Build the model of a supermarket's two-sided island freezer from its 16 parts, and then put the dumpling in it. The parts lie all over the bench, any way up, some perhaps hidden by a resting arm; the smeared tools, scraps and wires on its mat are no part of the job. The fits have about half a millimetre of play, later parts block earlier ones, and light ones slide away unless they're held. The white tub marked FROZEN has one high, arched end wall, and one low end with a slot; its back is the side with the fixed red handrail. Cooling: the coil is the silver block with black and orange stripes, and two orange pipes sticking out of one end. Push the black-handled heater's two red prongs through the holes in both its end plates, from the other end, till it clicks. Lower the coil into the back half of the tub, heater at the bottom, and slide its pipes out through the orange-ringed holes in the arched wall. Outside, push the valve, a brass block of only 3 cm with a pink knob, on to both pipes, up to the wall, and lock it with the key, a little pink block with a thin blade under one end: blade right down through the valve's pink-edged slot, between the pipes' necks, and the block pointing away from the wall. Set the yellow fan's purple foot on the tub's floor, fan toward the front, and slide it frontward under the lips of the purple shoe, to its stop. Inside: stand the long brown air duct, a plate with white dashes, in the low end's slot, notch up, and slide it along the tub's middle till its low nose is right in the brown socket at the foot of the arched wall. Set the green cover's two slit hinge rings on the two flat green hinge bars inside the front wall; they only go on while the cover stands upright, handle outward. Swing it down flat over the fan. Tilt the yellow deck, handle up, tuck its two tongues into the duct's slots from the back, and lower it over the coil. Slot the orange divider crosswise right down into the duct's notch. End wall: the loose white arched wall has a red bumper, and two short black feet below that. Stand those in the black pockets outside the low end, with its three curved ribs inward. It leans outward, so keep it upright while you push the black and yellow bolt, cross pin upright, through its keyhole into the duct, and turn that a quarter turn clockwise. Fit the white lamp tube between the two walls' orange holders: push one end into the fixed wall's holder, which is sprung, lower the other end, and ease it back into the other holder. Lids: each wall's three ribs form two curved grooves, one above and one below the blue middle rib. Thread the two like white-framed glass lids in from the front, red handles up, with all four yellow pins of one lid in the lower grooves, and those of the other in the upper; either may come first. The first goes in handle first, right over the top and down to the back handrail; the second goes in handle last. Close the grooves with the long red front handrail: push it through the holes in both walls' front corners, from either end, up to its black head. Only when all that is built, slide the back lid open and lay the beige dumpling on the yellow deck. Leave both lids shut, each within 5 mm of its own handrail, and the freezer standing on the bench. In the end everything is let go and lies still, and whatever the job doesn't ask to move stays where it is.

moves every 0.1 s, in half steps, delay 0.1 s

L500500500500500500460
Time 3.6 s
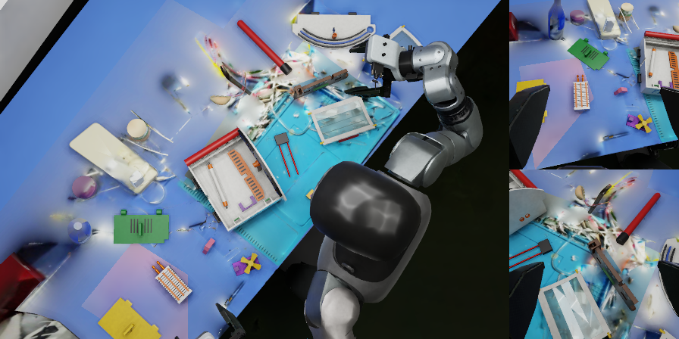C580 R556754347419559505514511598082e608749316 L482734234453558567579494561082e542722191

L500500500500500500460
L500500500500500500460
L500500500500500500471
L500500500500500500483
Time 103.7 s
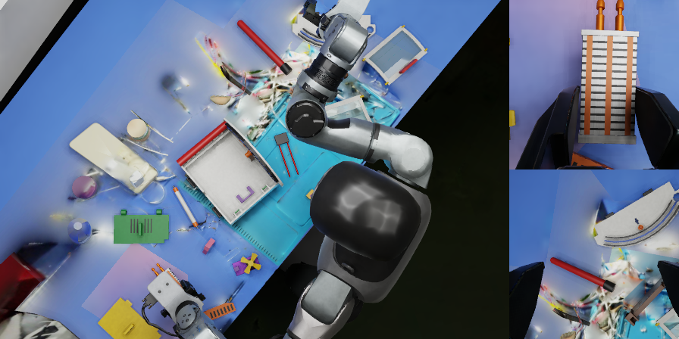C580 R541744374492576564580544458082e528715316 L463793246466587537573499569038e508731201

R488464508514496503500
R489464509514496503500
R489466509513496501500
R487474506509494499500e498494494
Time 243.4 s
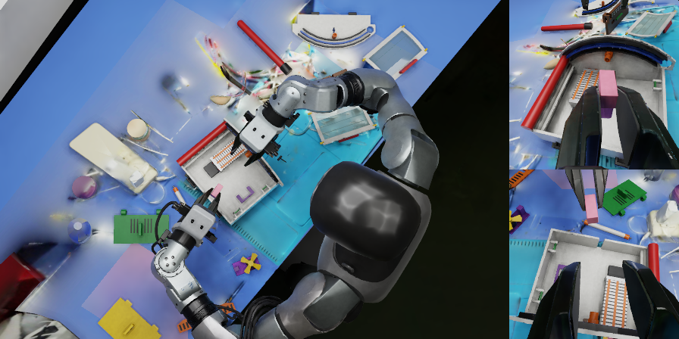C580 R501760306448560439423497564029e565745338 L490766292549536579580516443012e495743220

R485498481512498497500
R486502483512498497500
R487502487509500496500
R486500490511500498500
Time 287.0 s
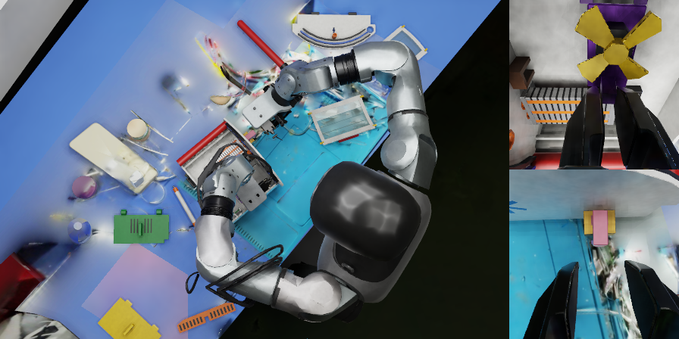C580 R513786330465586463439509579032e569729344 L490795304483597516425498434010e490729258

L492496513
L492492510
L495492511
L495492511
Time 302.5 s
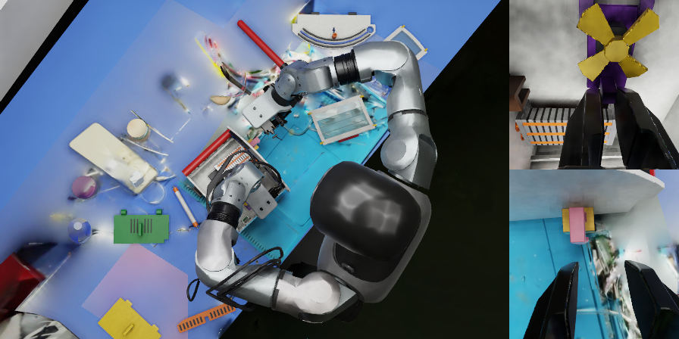C580 R513786330465586463439509579032e569729344 L495797297483598509429494430010e489731256

L508502490499498498491
L508502490
L507502493
L506502494
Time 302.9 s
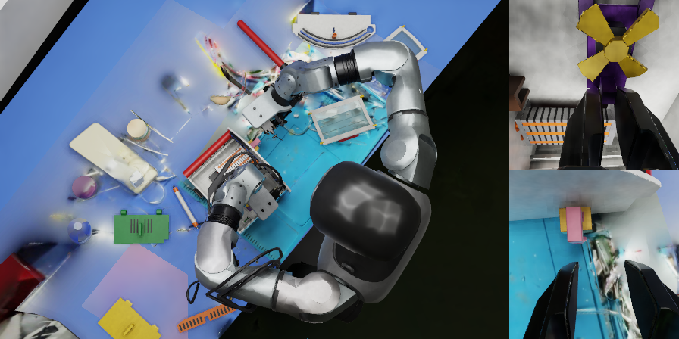C580 R513786330465586463439509579032e569729344 L496797297482598509430494429010e489731255

L506502494
L507502496
L507502496
L506502494
L506502494
L507502496
L505502497
L506502494
L504502495
L507502496
L502502499
L497500502
L498502504496500498491
L498502504
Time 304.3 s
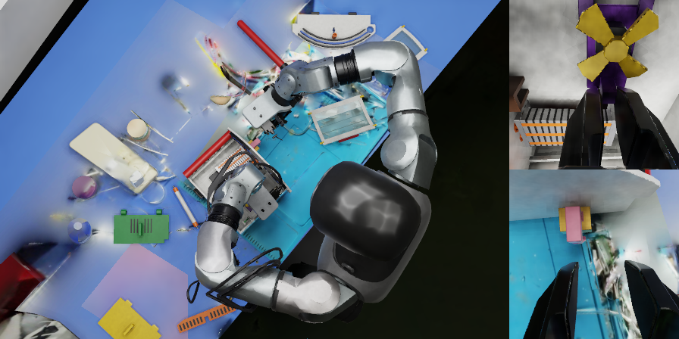C580 R513786330465586463439509579032e569729344 L496798296483598508430493429010e489731256

R494490499502500499500 L498500504
R489478498502498496500 L498500504
R487472494501498494500
R489472491500496493500 L498500504
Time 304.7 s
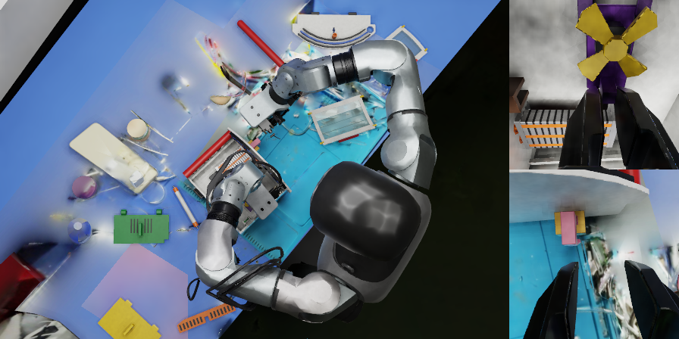C580 R512784331465587465439507579032e568728344 L496798296484599506429493430010e490731256

R492474491499498491500 L499500503
R491474494500498493500 L498500504
R491476494499498491500 L498500504
R494482494500498493500 L498500504
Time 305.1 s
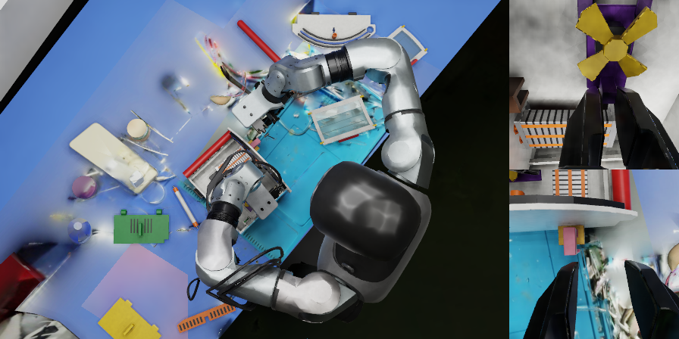C580 R509777329469588465437509577032e564725344 L496798296484599506429493430010e490731256

R488490493502498492506
R482496491503498493506
R473496489503498493500
R472496494506500494500 L499500503
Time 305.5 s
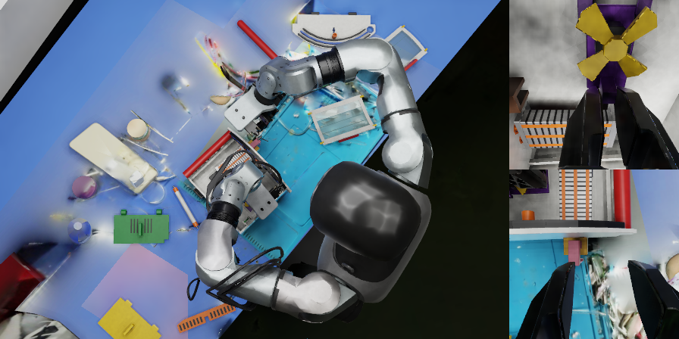C580 R506775327472589464436511576037e560724343 L496798296484599506429493430010e490731256

R472496494506500494500
R474496493507500493500 L498500504
R475496495507500493500 L498500504
R476496497506500494500
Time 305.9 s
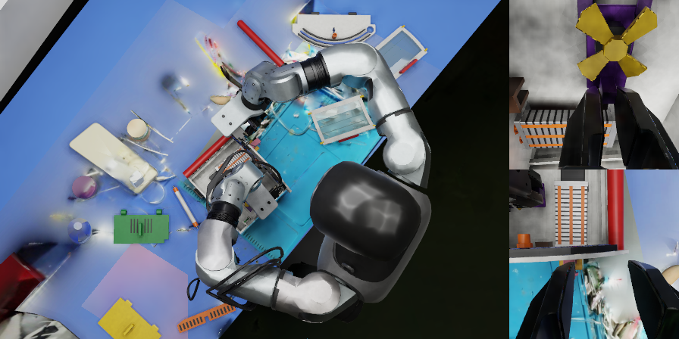C580 R500773325476591466435511575037e552723341 L496798296484599506429493430010e490731256

R480504499507500496500 L498500504
R482510498507500496500
R484514498507500496500 L499500503
R484512498508500497500 L499500503
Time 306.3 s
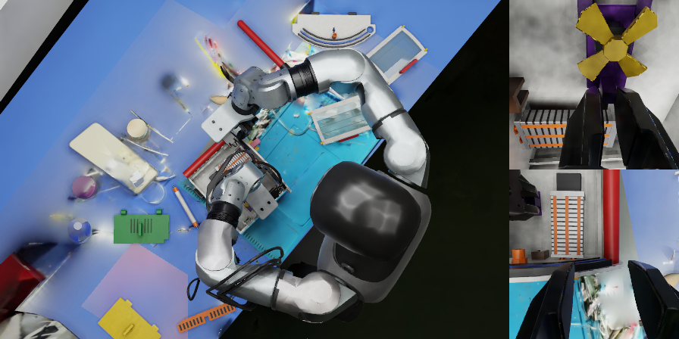C580 R497774323479592468435511575037e548723338 L496798296484599506429493430010e490731256

R487510502508500497500 L498500504
R487510502508500497500 L498500504
R487508502506500498500
R488508501506498498500
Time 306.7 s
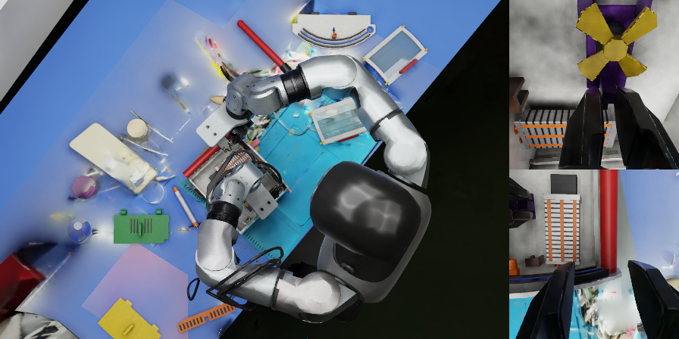C580 R495776322481594471436511576037e544724336 L496798296484599506429493430010e490731256

R490506499506498498500
R490504499506498498500 L498500504
R490504499
R491504501
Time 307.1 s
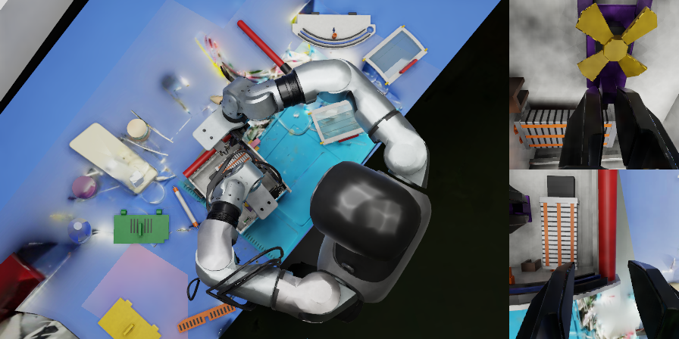C580 R494778322483594472435510575037e542724334 L496798296484599506429493430010e490731256

R491504501
R490504499504498499500
R492504498506498498500
R492504498506498498500
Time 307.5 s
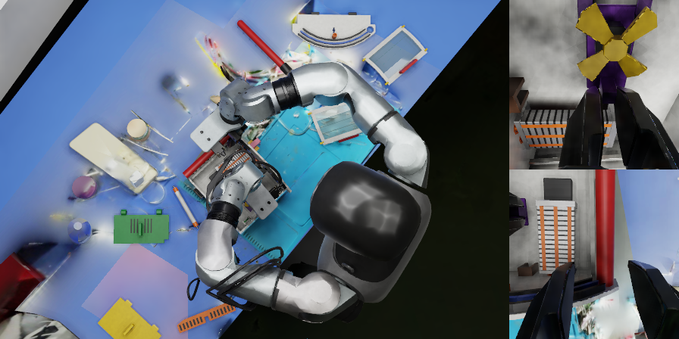C580 R492779321483595473435510576037e541725333 L496798296484599506429493430010e490731256

R491504501506498498500
R491504501
R491504501
R491502501
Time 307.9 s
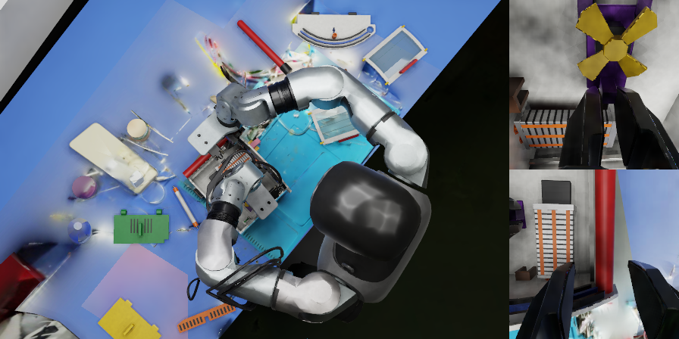C580 R491780321484595474435510575037e539725331 L496798296484599506429493430010e490731256

R494500502
R497500502
hold
R497498502
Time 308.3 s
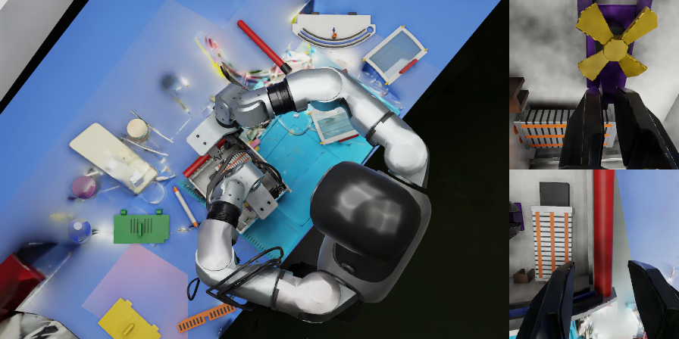C580 R491780320484595474435510575037e538725331 L496798296484599506429493430010e490731256

R498498504
R497498502
hold
R498498504
hold
R497498502
R498498504
R497498502
hold
R497506502506500501500
R496512501506498501500
R496516501
R496518501
R497512502
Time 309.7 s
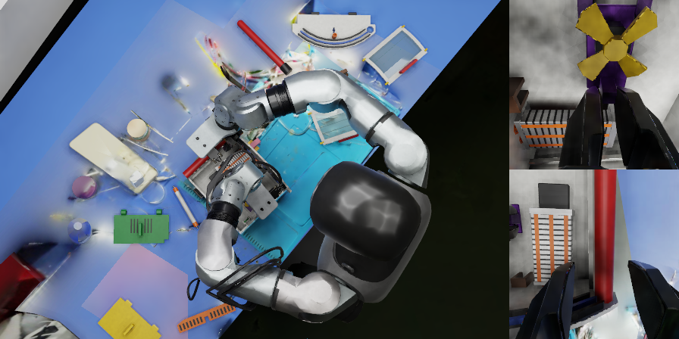C580 R490782320484596475435509575037e538726330 L496798296484599506429493430010e490731256

R497512502
R497514502
R497514502
R497512502
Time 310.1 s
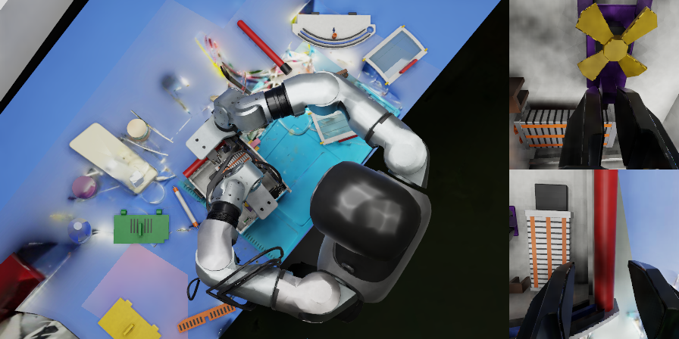C580 R490784320484596475435509575037e538727329 L496798296484599506429493430010e490731256

R498512501
R498512501
R498510501
R497510502
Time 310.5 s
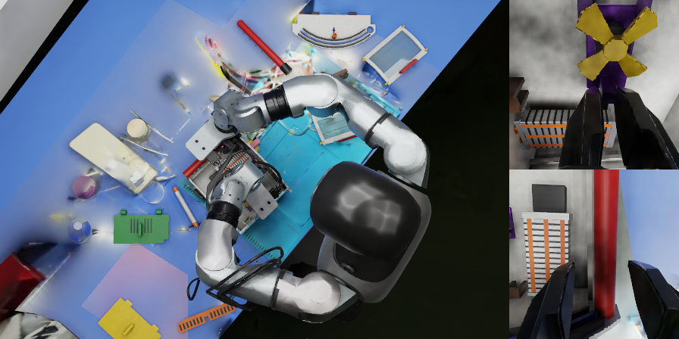C580 R490785319484596475435509575037e537729329 L496798296484599506429493430010e490731256

R498512501
R498512501
R498512501
R498512501
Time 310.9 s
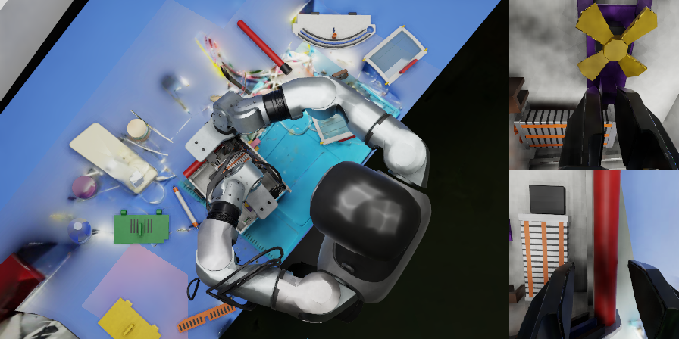C580 R489787319484596475435509575037e537729328 L496798296484599506429493430010e490731256

R499512503
R498512501
R498510501
R499508503
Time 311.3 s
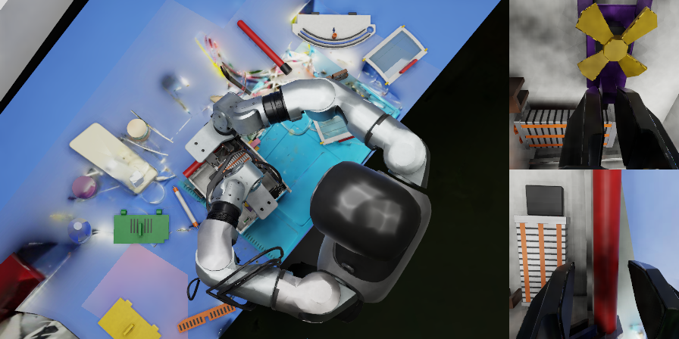C580 R489788319484596475435509575037e537730327 L496798296484599506429493430010e490731256

R499504503
R499504503
R499504503
hold
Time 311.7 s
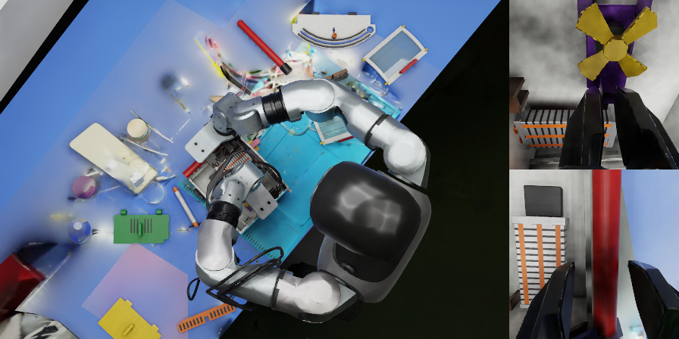C580 R489789319484596475435509575037e536731327 L496798296484599506429493430010e490731256

hold
hold
hold
hold
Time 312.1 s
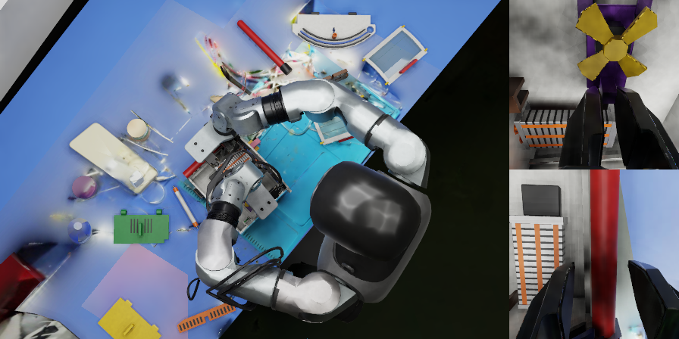C580 R489789319484596476435508575037e536731327 L496798296484599506429493430010e490731256

hold
hold
hold
hold
R500500500502500499463
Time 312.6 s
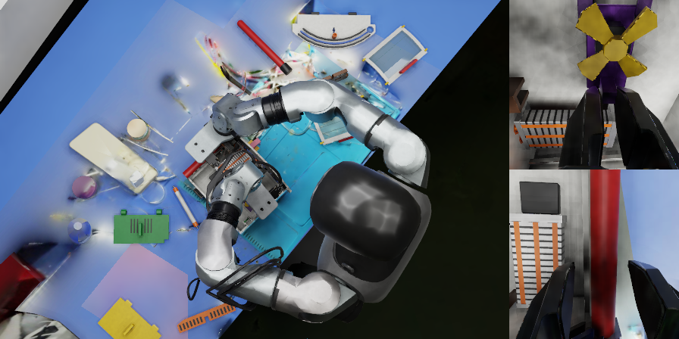C580 R489789319484596476435508575037e536731327 L496798296484599506429493430010e490731256

R500500500502502499463
R500498500500502500478
R500498500501502502484
R498498501501500502484
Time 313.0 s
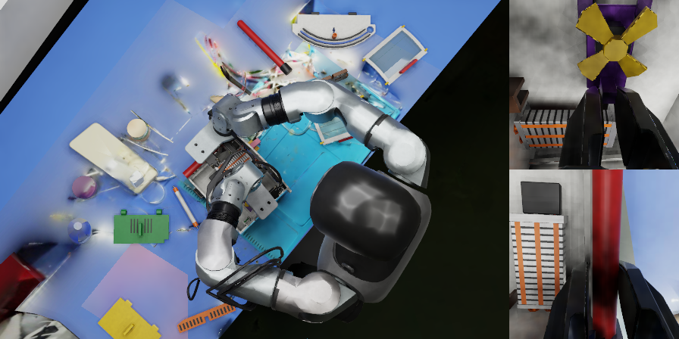C580 R489790319485596477434508575017e536731327 L496798296484599506429493430010e490731257

R498498501500500500484
hold
hold
hold
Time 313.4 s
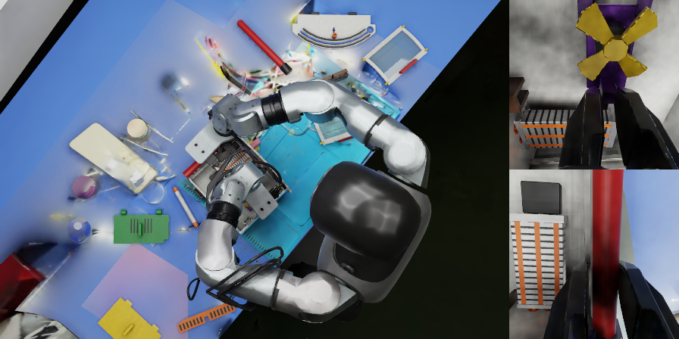C580 R489790319485596477434508575017e536731327 L496798296484599506429493430010e490731256

hold
L502500499
R500500500 L503500498
R498500501 L503500498
R498500501 L504502495
R499500503 L504502492498498501491
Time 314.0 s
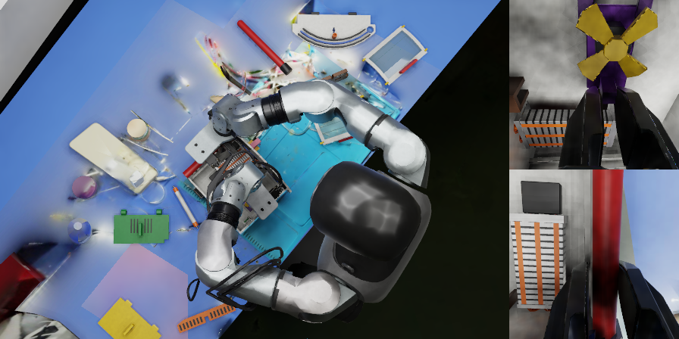C580 R489790319485596477434508575017e536731327 L496797296484598506430493429010e489731256

L504502492
L506502494
L508502494499504498490
L510502493499508498491
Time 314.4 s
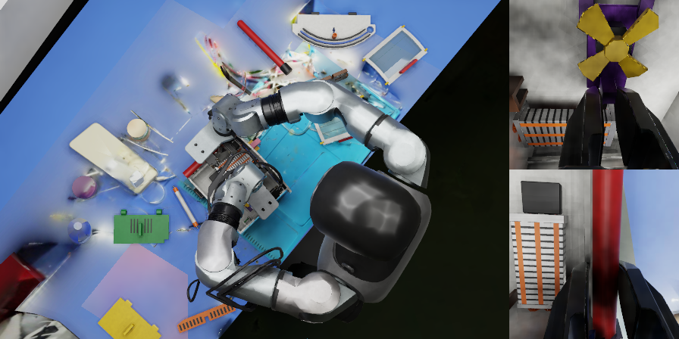C580 R489790319485596477434508575017e536731326 L496797296482598507431493428010e489731256

L511502491499506498490
L509502489497502499490
L509502489
L509502492
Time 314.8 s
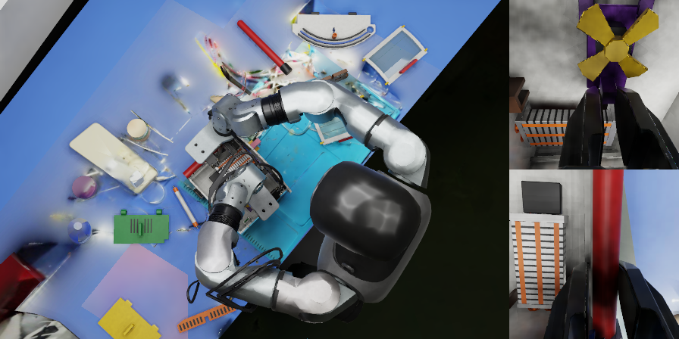C580 R489790319485596476434508575017e536731326 L496797296482598508430493429010e489731256

L509502492
L509502492
L509502492
L509502492
L509502492
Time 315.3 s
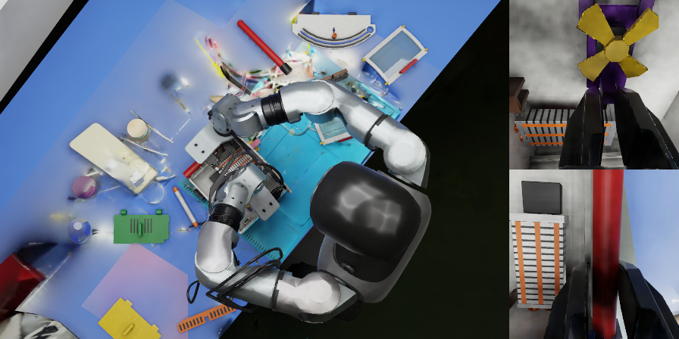C580 R489790319485596476434508575017e536731326 L496797296482598508430492429010e489731256

L507502493
L507502493
L507502493
L507502493
L507502493
L507502493
L507502493
L506502494
L506502494
L506502494
L503502498499502496490
L500500500502502496490
L502500499504502495490
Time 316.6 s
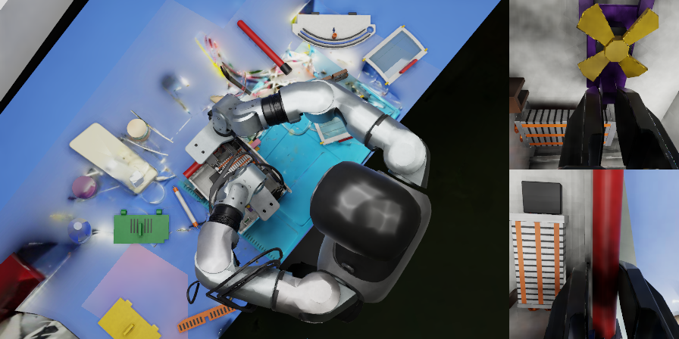C580 R489790319485596476434509574017e536731326 L496797296482598507430493429010e489731255

L498500501504500495490
L498500504504502495490
L498502504506502494490
L498502501505502497491
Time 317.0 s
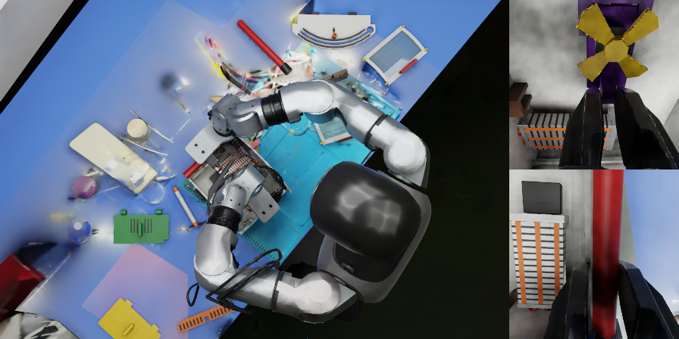C580 R489790319485596476434509575017e536731326 L497798295485599508429495430010e489731254

L500500500
L503502498
L502502496
L502502496
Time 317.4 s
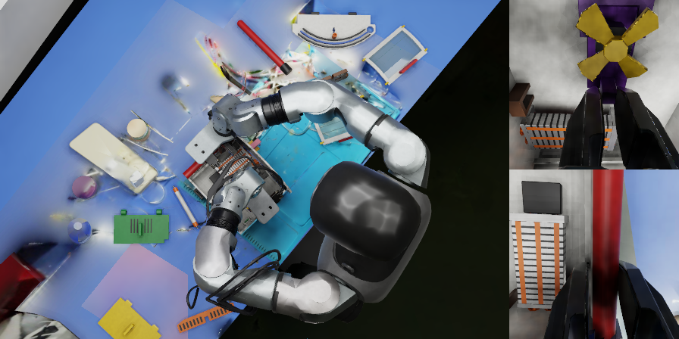C580 R489790319485596476434509575017e536731326 L497798295487599510428497430010e489731254

L506502494
L504502495
L505502497
L505502497
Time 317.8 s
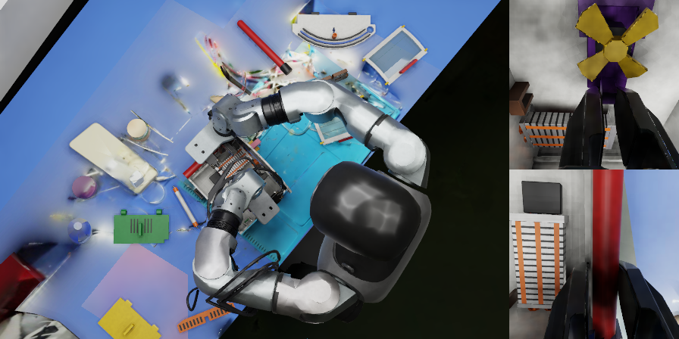C580 R489790319485596476434509575017e536731326 L497798295486598511429498430010e488731253

L505502497
L505502497
L505502497
L505502497
L505502497
L505502497
L505502497
L505502497
L505502497
L505502497
L502500499
L500500500500500500491
L500500500500500500523
L500500500500500500523
L496498505503498501516
L498496511506498498500
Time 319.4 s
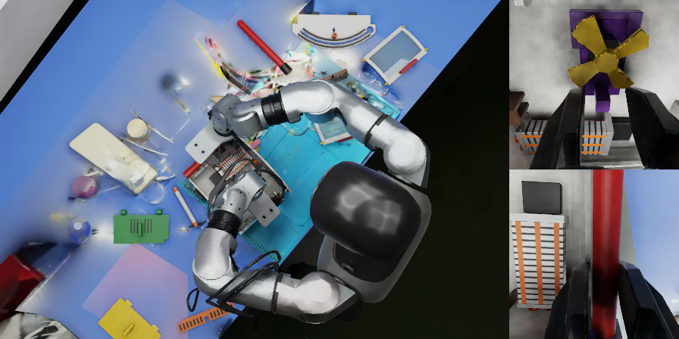C580 R489790319485596476434509575017e536731326 L497798293485599508428495430030e488732253

L498496511
L498496511
L497496509
L498484508
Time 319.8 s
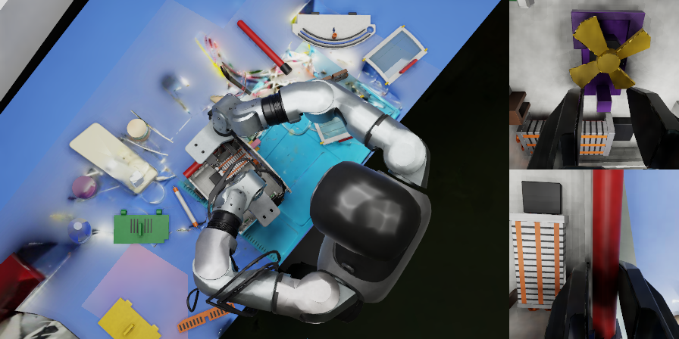C580 R489790319485596476434509575017e536731326 L497798293486599509428496430031e488731253

L499472506
L497470507
L494466509505498504500
L497462509505498504500
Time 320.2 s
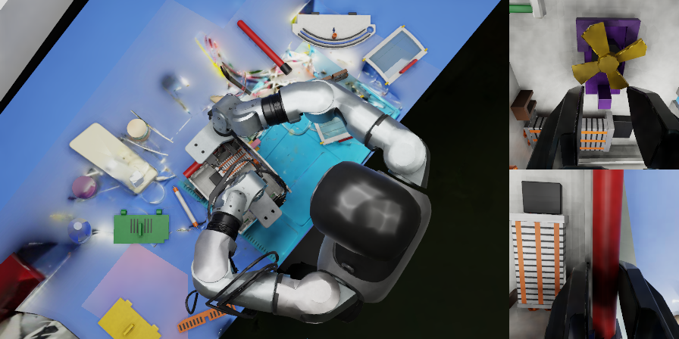C580 R489790319485596476434509575017e536731326 L499796293488599508428497431031e488730252

L494464509505498504500
R500500500500500500523 L493476512507496503500
R500500500500500500523 L492484513507496503500
R501500497499500498517 L492488513505496504500
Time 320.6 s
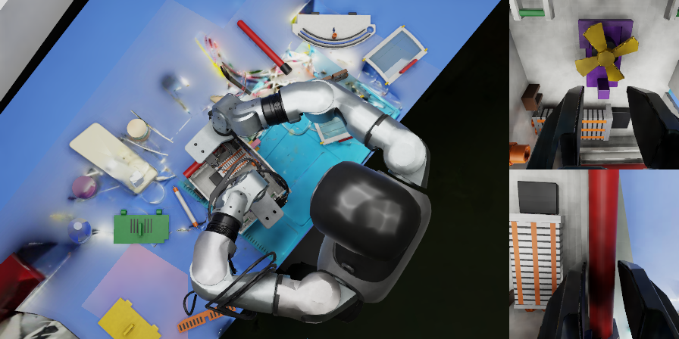C580 R489790319484596477434507575022e536731326 L499792292488599508428497431031e488728251

R506502484494496494500 L489488512505496504500
R505502482494496494500 L489488512505496504500
R504502481495494496500 L490488514507496503500
R504502481496494498500 L488488515508496504500
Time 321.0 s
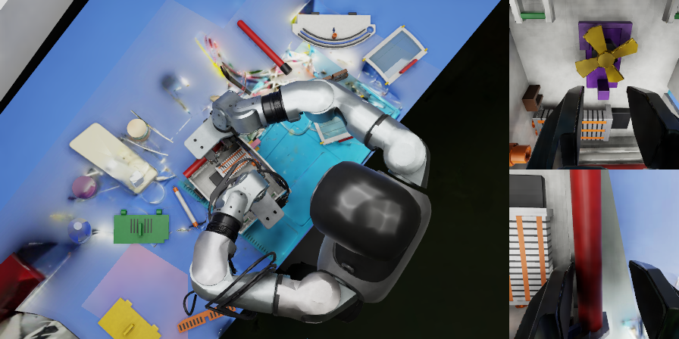C580 R488790322483596479436506577039e536731327 L500792292488599508427497431031e488728251

R505488482496494498500 L488488515508496504500
R509478484496494498500 L488488515508496504500
R509478484495496496500 L487490516508496504500
R508476480493496497500 L488490515506496506500
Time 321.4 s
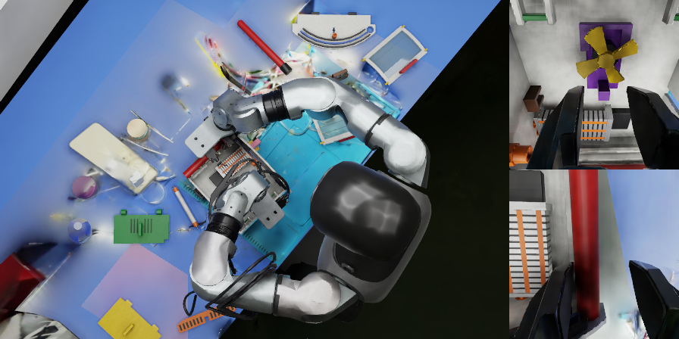C580 R489788323483597481436504577039e537729328 L500792292488599508427497431031e488728251

R508470483492496498500 L487490513505496504500
R507476481492494498500 L488488515507496503500
R506474479493494497500 L488490515507496503500
R508472480493494497500 L488490515506496506500
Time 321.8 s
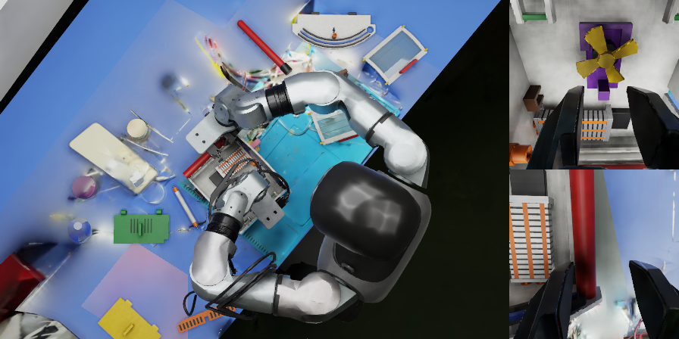C580 R490783324483597481436503577039e538727330 L500792292488599508427497431031e488728251

R510476479492496496500 L487488513506496506500
R508478476489496495500 L488488515506496506500
R504472473489494495500 L488490515508496504500
R505468475491494497500 L488490515507496503500
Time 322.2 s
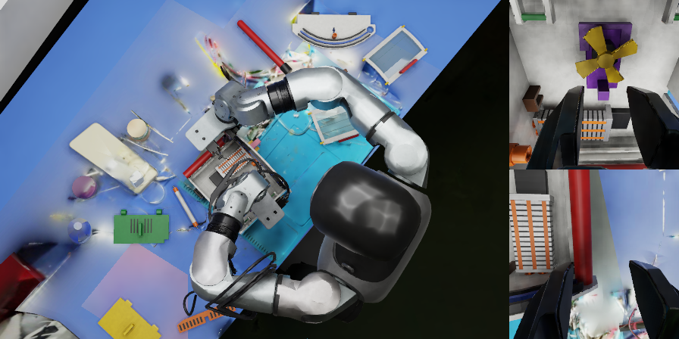C580 R490779325482597482436503577039e538724331 L500792292488599508428496431031e488728251

R507466474491494497500 L488490515507498503500
R507478474492496496500 L488490515507496503500
R507476474492496496500 L488490515505496504500
R505474475492496496500 L488488515506498506500
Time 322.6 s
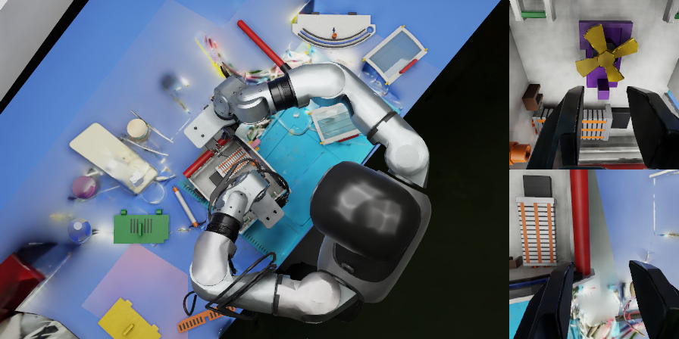C580 R490774325482597482436503577039e539721331 L500792292488599508428497431031e488728251

R506468472489494495500 L490488514505498504500
R506468477489494495500 L490488514507498503500
R507478478492494496500 L490490514507498503500
R507482478492496496492 L489490512507498503500
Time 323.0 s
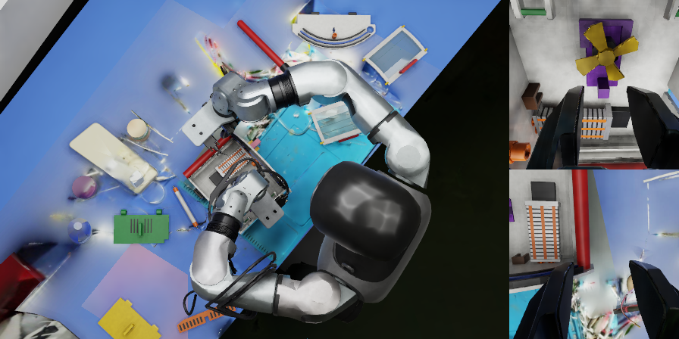C580 R490769324482597481436503577039e539718331 L499792292488599508428497431031e488728251

R508480476492496496492 L489490512505496504500
R506476477492496496495 L489490512505496504500
R506478477491494494500 L490490514505498504500
R507482478491494494500 L490490514505498504500
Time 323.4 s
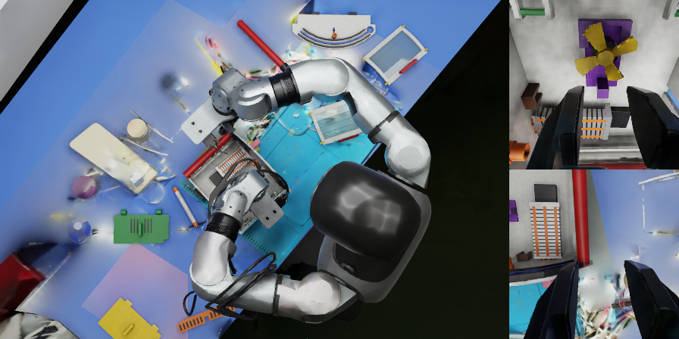C580 R490764324482597481436503577032e539715331 L499792292488599508428497431031e488728251

R508484480492494496500 L490490514507498503500
R508488480492496496500 L492490513507498503500
R507488478492496496500 L490490514505498504500
R506488477492494496500 L490490514506496506500
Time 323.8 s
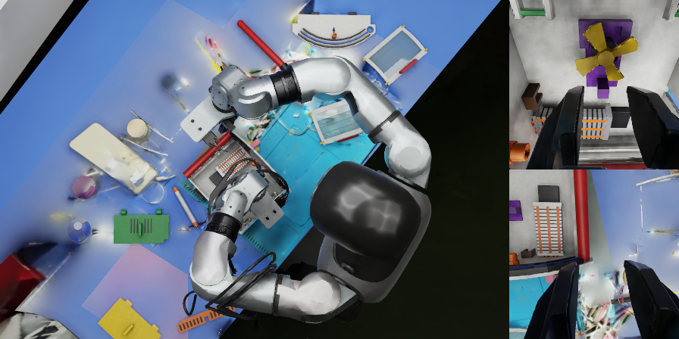C580 R490761324482597481436503577031e539714331 L499792292488599508428497431031e488728251

R504488478494494494500 L489490512505496504500
R506490479494494494500 L489490512505496504500
R506492479494496494500 L489490512507496503500
R507492478492494496500 L489490512507496503500
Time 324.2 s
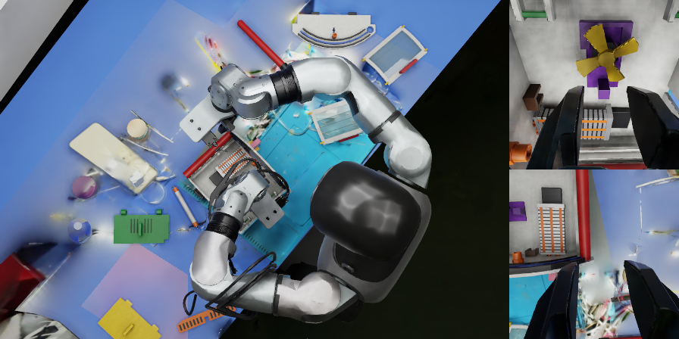C580 R490759324482597481436504577031e539712331 L500792292488599508428497431031e488728251

R507492481492496496500 L490490514507496503500
R506492479492494496500 L490490514505498504500
R506492479492494496500 L490490514505498504500
R506492479494494494500 L490490514505498504500
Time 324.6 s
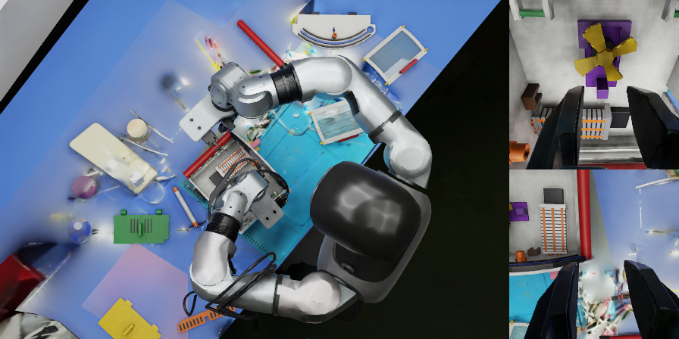C580 R490758324482596480436504577031e539711331 L499792292488599508428497431031e488728251

R506492479495496496500 L490490514507496503500
R505492482495496496500 L490490514507498503500
R506492479492494496500 L490490514507498503500
R506492479492494496500 L490490514505496504500
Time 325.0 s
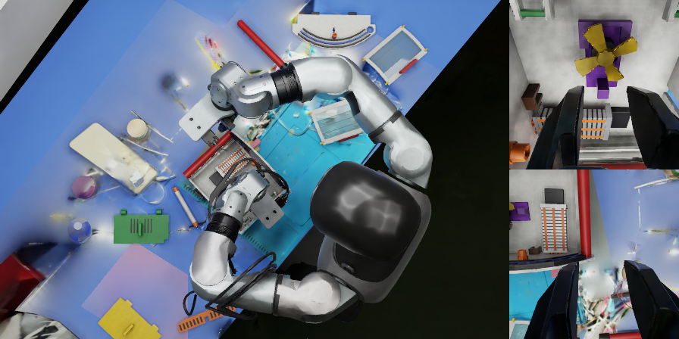C580 R490756324483597481436504577031e539710330 L499792292488599508428497431031e488728251

R505494482493496497500 L489490512506496506500
R505498482495496496500 L490490514506496506500
R505498482494496494500 L490490514507496503500
R506500479494494494500 L487490513505496504500
